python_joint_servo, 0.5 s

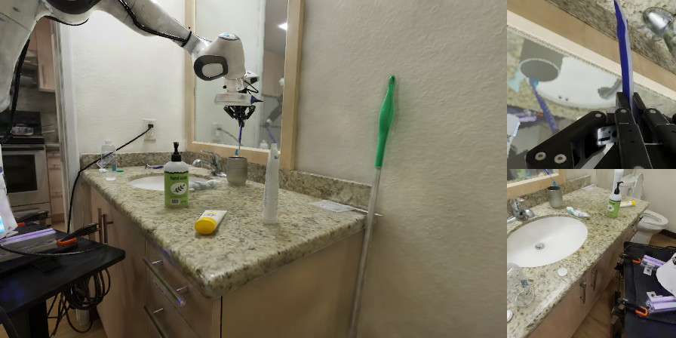R joints -44 26 14 -91 32 139 -65, 695 -365 248, 59 14 -80, -18 98 3, 9. Camera -282 -843 221, 91 39 -15, 40 -92 4
arm.servo_j([-0.773, 0.454, 0.236, -1.586, 0.563, 2.426, -1.135])
arm.gripper.move(0.009)

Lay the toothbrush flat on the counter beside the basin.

arm.servo_j([-0.772, 0.447, 0.242, -1.572, 0.576, 2.412, -1.133])
arm.gripper.move(0.000)
